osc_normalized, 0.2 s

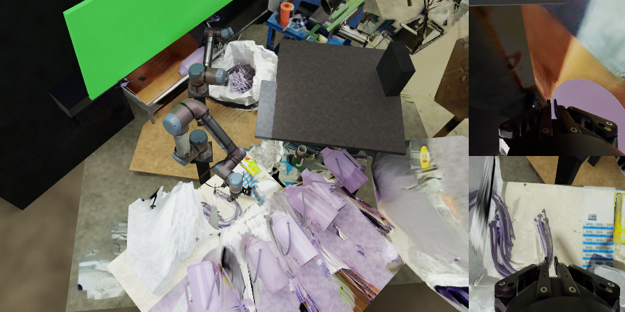R 211 -671 382, 0 0 -100, 74 67 0, 15. L 19 868 127, -91 -20 -37, 41 -36 -83, 8. Camera 122 -1442 2481, 4 45 -89, 100 -8 1

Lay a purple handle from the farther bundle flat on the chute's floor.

[0.000, 0.005, -0.020, 0.000, 0.000, 0.000, 0.66, 0.000, 0.000, 0.000, 0.000, 0.000, 0.000, 0.99]
